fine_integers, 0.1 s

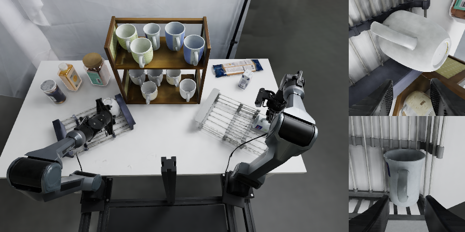R 268 -463 135, 1 -9 -100, 87 -48 6, 39. L 313 257 107, 74 -7 -67, 67 23 71, 40. Camera -162 -22 900, 49 -2 -87, -2 -100 0
26829,-46305,13512,26318,15520,-532,3917,31296,25653,10697,15072,18521,5888,4041

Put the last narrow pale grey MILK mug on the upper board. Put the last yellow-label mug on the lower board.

26729,-46315,13278,26392,15565,-665,3884,30242,26595,9772,13340,20163,4205,3962
